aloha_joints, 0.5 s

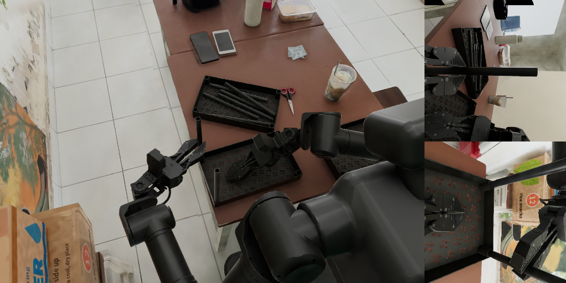R joints -30 -18 62 -107 -10 46 37, 314 202 21, -3 76 -65, 100 5 1, 0. L joints 17 33 21 -100 27 3 -67, 407 282 122, 55 -81 -20, -83 -56 0, 15. Camera -78 385 987, 48 -14 -86, -29 -96 0
[0.297, 0.583, 0.363, -1.739, 0.469, 0.045, -1.176, 0.14, -0.521, -0.312, 1.087, -1.867, -0.183, 0.802, 0.644, 0.00]

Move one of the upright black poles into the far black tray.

[0.286, 0.661, 0.391, -1.867, 0.509, 0.209, -1.145, 0.00, -0.522, -0.310, 1.092, -1.862, -0.183, 0.818, 0.643, 0.00]
